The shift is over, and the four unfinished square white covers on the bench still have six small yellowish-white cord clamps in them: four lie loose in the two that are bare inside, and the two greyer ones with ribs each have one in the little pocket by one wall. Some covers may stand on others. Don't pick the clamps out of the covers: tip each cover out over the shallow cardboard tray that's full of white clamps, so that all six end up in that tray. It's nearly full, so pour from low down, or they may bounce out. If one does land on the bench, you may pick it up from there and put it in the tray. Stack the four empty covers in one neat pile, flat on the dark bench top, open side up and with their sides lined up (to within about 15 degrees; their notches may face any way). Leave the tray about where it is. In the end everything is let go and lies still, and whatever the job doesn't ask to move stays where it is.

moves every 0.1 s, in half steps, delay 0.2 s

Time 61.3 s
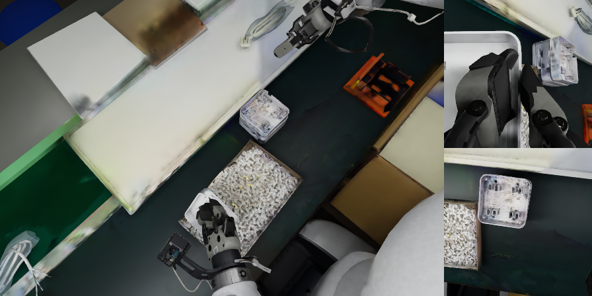C570 R537622353461588526562505578120e639584340 L497660277476534591535416540002e526622142

L496502498527458399499e618508546
L496502498531476440499e584502533
L496498498537490480499
L498510494535494490499
L502510498535496486499
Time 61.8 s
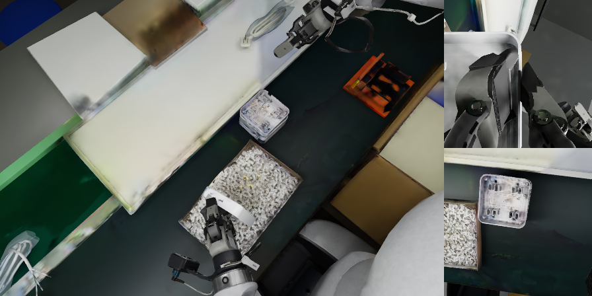C570 R537622353461588526562505578120e639584340 L497657278475525594459409513002e549625149

L500508498533496482499
L498506500531498480499
L500498500527500473499
L498492500522500467499
L500484502520500469499
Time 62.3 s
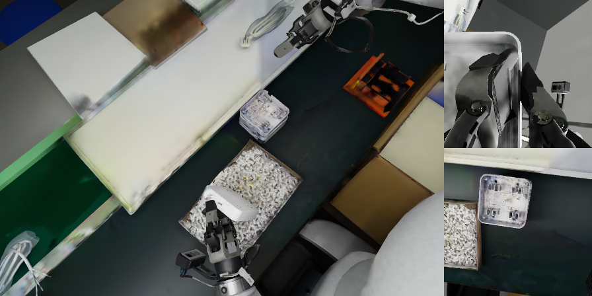C570 R537622353461588526562505578120e639584340 L497657277473499596446417484002e551626153

L500480502518500471499
L500478500517502473499
L500476500519502475499
L500486500513502487499e511502513
hold
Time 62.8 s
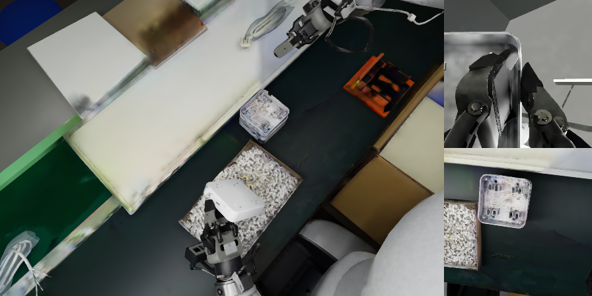C570 R537622353461588526562505578120e639584340 L496651277473490596426439472002e552627155

hold
hold
hold
L500500502488494545499
L500500502475488591499
L504500500470488605499
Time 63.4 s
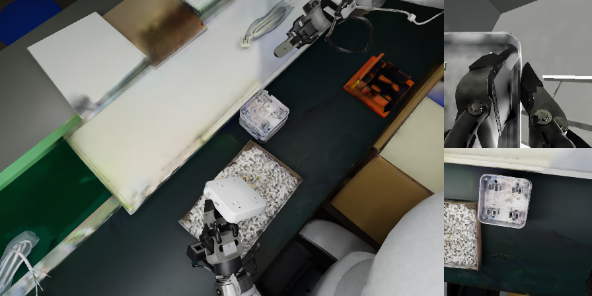C570 R537622353461588526562505578120e639584340 L496650277473487595428437471002e554627156

L506502500470488605499
L504500500470488607499
L502500500470486605499e529500522
L496498498472486607499e540498530
L496498498472486609499
